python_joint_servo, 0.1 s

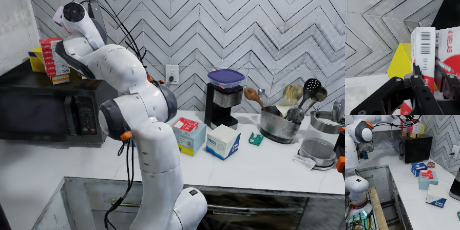R joints 37 11 -9 -74 -23 147 -71, 715 368 526, 87 21 -45, -40 -24 -88, 24. Camera -502 21 835, 86 -5 -51, -5 -100 1
arm.servo_j([0.654, 0.199, -0.154, -1.288, -0.395, 2.558, -1.248])
arm.gripper.move(0.024)

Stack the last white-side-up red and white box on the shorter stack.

arm.servo_j([0.654, 0.193, -0.156, -1.291, -0.398, 2.550, -1.246])
arm.gripper.move(0.000)
